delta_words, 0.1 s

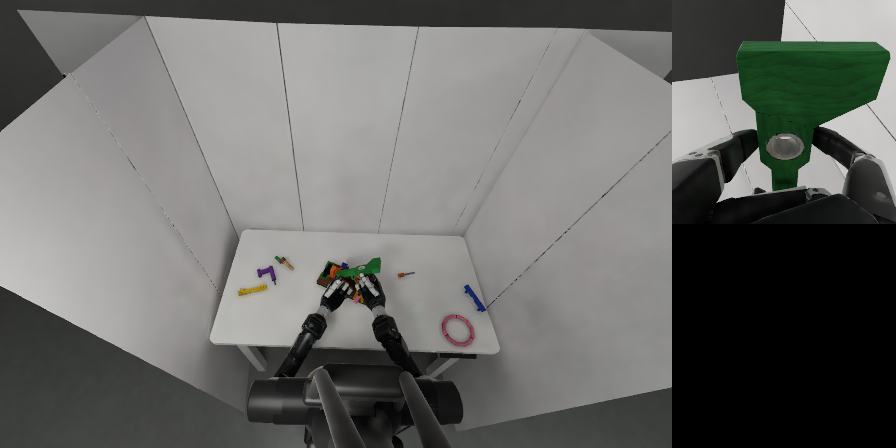R 116 932 545, -55 -69 47, 20 43 88, 37, tips -9 120 178, -7 180 178, -9 119 109, -35 125 113, -59 129 105. L 39 965 548, 42 -85 32, 20 43 88, 38, tips 8 119 182, 8 180 180, 12 121 112, 39 124 115, 64 129 106. Camera 1200, 1 77 64, 100 -1 0

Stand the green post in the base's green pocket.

R right 0 tipaway 0 close 37t500500500i500500500m500500500r500500500 L right 3 up 5 away 1 tipaway 0 open 6t500500500i500500500
